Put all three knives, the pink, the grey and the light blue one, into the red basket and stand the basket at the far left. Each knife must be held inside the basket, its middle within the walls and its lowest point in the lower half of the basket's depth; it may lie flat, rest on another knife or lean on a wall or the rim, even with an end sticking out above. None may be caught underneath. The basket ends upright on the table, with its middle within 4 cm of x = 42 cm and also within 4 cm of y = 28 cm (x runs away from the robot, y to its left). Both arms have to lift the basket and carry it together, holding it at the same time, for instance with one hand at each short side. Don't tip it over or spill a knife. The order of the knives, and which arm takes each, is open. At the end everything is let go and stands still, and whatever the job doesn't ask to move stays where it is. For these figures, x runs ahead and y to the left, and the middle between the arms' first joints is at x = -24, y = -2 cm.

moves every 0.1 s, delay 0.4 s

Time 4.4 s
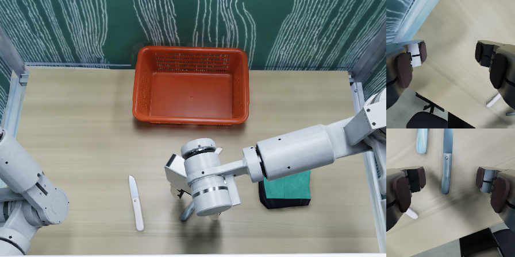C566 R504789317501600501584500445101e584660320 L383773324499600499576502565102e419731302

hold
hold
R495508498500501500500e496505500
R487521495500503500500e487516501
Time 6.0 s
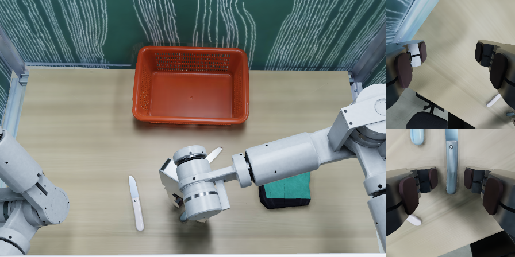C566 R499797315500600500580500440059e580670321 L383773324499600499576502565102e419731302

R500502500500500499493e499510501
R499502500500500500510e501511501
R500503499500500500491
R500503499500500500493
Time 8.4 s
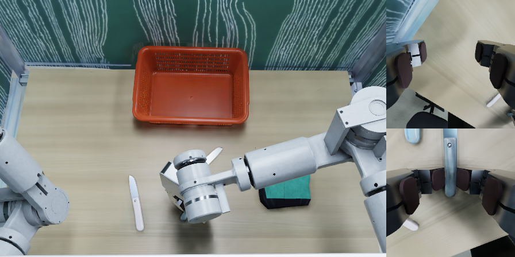C566 R500801315500600500580500440021e580676322 L383773324499600499576502565102e419731302

R539450547505503493500e512455497
R554419564507504491500e521433492
R541428548506503494500e516444490
R516465521503501498500e507474494
R503492505
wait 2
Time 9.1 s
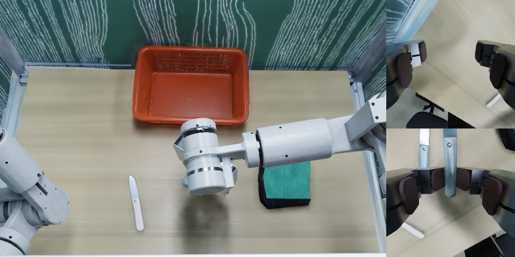C566 R516780332510599506578496437020e585660320 L383773324499600499576502565102e419731302

hold
R496499508500500501500e500501500
R488497528501500504500e501504501
R483494554503500507500e504506502
R485492575505499508500e505508503
R492490590508499508500e506510503
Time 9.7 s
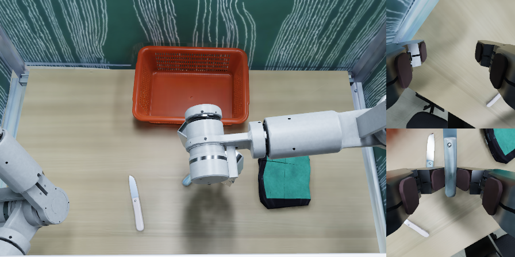C566 R518774336511599508577497437020e587654319 L383773324499600499576502565102e419731302

R504489593509500507500e507510503
R515490584508500504500e506509503
R521492569506501502500e503507502
R515495540504501501500e503504501
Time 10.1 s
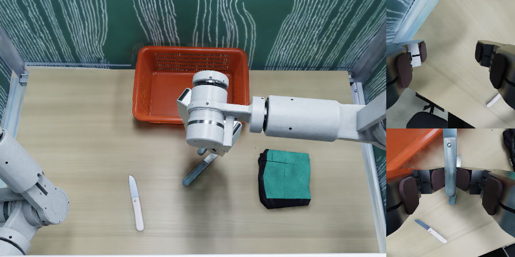C566 R512771362501599514579508439020e588657320 L383773324499600499576502565102e419731302

R506498514e503502501
R501500502
hold
hold
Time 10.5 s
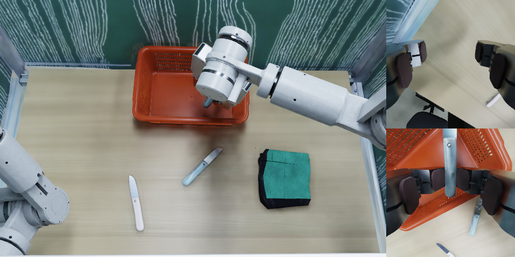C566 R516767392496597524579518441020e589660321 L383773324499600499576502565102e419731302

hold
R498509502500497500500e499505501
R495530507500491499500e497518503
R492554510501486498500e493532505
R490566509501483497500e492539505
R491560504501484497500e492535503
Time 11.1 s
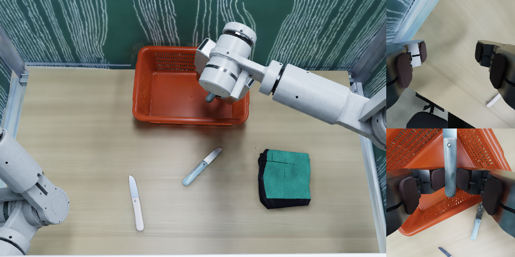C566 R518767397495597526578520441020e590662321 L383773324499600499576502565102e419731302

R494543501501489498500e495524501
R498518500500496499500e499510500
R500504500
hold
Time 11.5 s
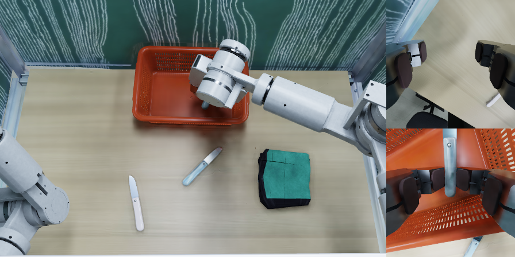C566 R514788401492596526590518460020e588673322 L383773324499600499576502565102e419731302

hold
hold
R500499500500500500518
R500498499500500500518
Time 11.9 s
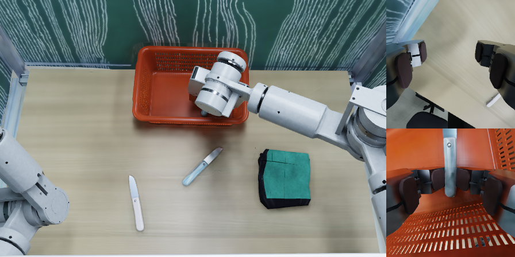C566 R514797401492596526592517466020e586678323 L383773324499600499576502565102e419731302

R500495500500500500524
R500491500500500500526
R500489500500500500540
R500488500500500501540
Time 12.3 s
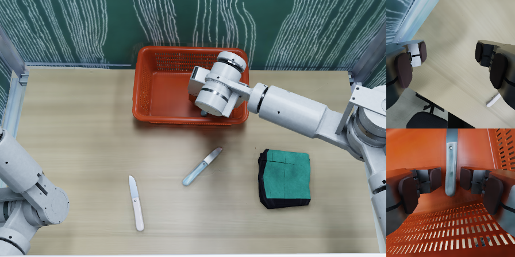C566 R514797401492596526592517466034e586678323 L383773324499600499576502565102e419731302

R500487501500500501523
R501486501500500500507
R500485500
R499485500
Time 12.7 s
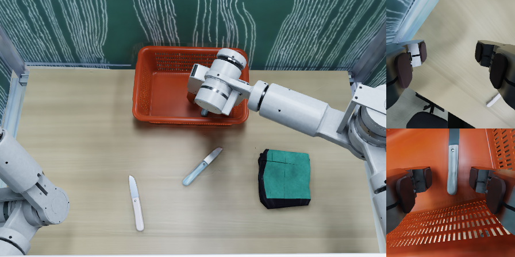C566 R513794401492596526593517466080e586677323 L383773324499600499576502565102e419731302

R500491501
R500497501
hold
hold
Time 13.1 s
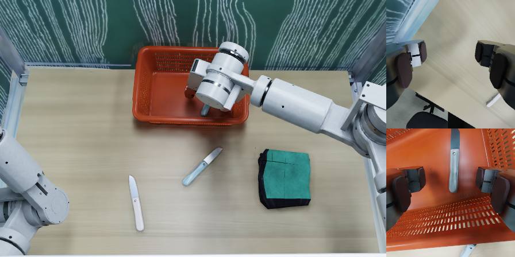C566 R513788401492596526592517466101e587674322 L383773324499600499576502565102e419731302

R492488495501497499500e498491499
R476460479504491497500e494470495
R467435461507484493500e491448489
R473428451509481489500e488438483
R487441453509483488500e489443480
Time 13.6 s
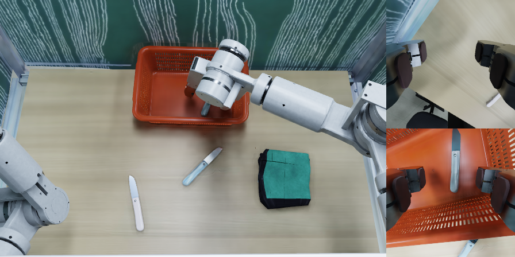C566 R513785401492596526593517467101e587670322 L383773324499600499576502565102e419731302

R498464468506489491500e493461484
R500485488503496496500e497484493
R500496499
hold
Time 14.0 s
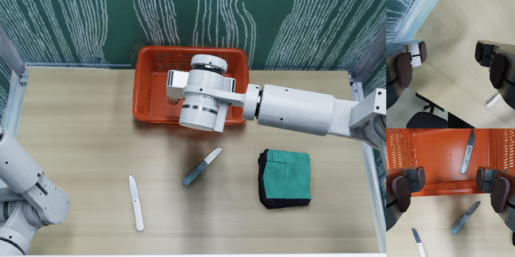C566 R502763386494594532599510487101e584654318 L383773324499600499576502565102e419731302

hold
hold
R499504497499502501500e502503502
R499514490497506503500e502511505
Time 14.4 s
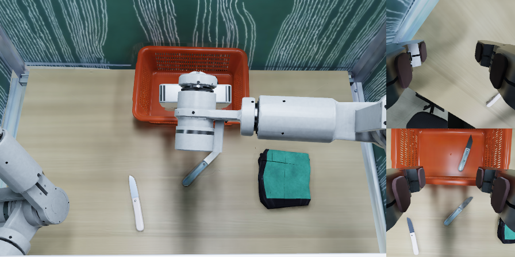C566 R501754378499593538600503496101e582645314 L383773324499600499576502565102e419731302

R499526480493511504500e501522509
R500536472490516505500e500532511
R498543465489520506500e501538512
R499545459488522505500e500543511
R499545456487523505500e500546509
R499543455487524504500e501547507
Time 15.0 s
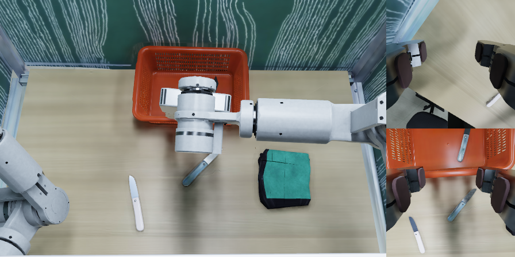C566 R502762372499595531598506483101e582651317 L383773324499600499576502565102e419731302

R501538458488522502500e500544504
R501532463490519501500e500538502
R500523472492514501500e501528500
R500514483495508500500e501517500
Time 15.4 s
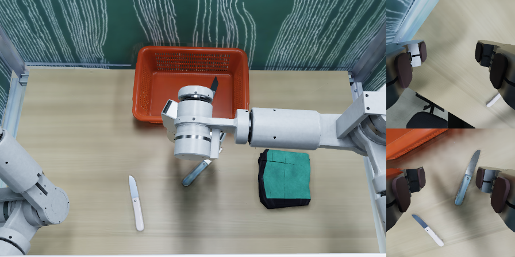C566 R502778358500599516588508453101e582666321 L383773324499600499576502565102e419731302

R500505494499503500500e500506500
hold
hold
hold
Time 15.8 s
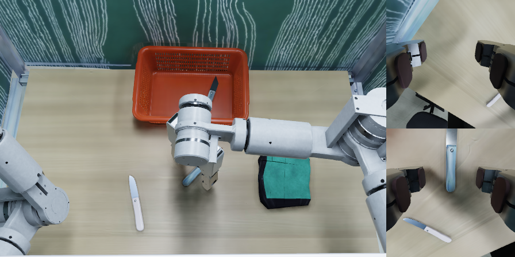C566 R503792342500600500570500429101e582682322 L383773324499600499576502565102e419731302

hold
R497504499e497501500
R493512498500499500500e492504499
R491513498500498500500e491505498
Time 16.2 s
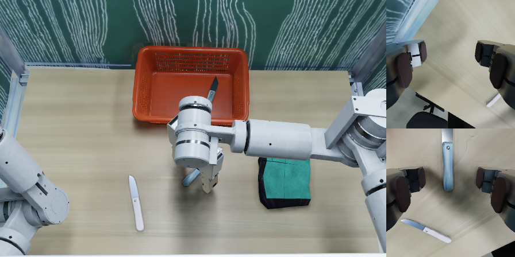C566 R503793341501600500569500428101e582684322 L383773324499600499576502565102e419731302

R496506499e495503499
hold
hold
hold
hold
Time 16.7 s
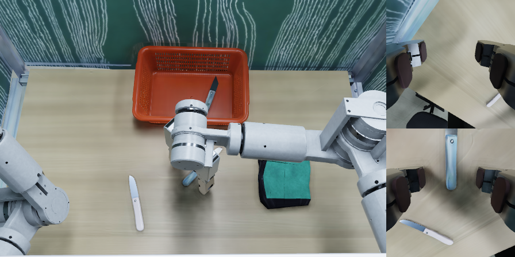C566 R500796340500600500570500428101e580685322 L383773324499600499576502565102e419731302

R500502499499499500462
R500504499499499500462
R500504500500500500505
R501503500
R500503500500499500500
R500502500
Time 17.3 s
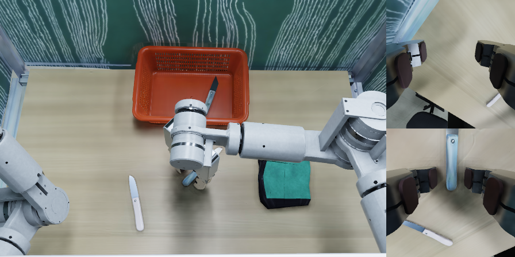C566 R500797340500600500571500429062e579685322 L383773324499600499576502565102e419731302

R500502499500500500494
R500502500500500500490
R501502500
R500502500500500500492
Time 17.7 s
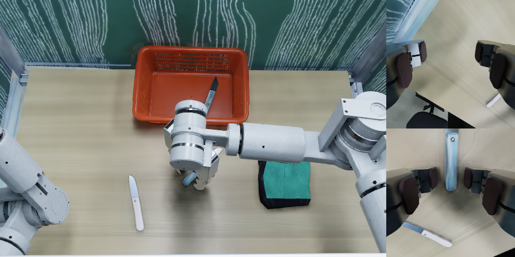C566 R500798340500600499571500430062e579686321 L383773324499600499576502565102e419731302

R500502500
R500502500
R500502500500500500492
R500502500500500500489
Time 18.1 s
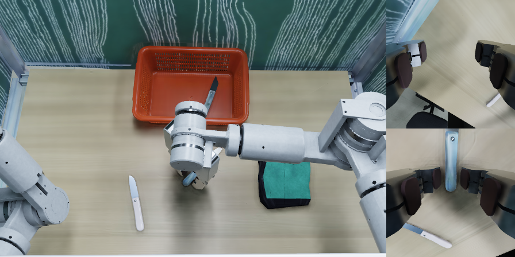C566 R500799340500600499571500430038e579687321 L383773324499600499576502565102e419731302

R500502500
R500502500500500500496e500507499
R500503500500500500495e500507499
R500503499
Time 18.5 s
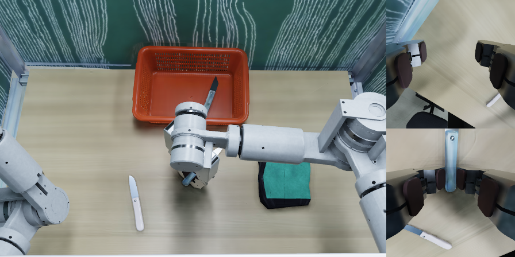C566 R500800340500600499571500430028e579687321 L383773324499600499576502565102e419731302

R500500500500500500505
hold
hold
R500500500500500500505
